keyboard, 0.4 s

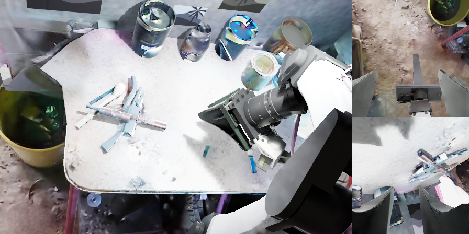R 253 612 302, -38 92 0, -68 -28 -68, 35. L -299 396 244, -6 89 46, 99 1 12, 87. Camera 711, 26 88 41, 96 -28 0

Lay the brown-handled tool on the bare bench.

R> a55 w3 i1 q14 l4
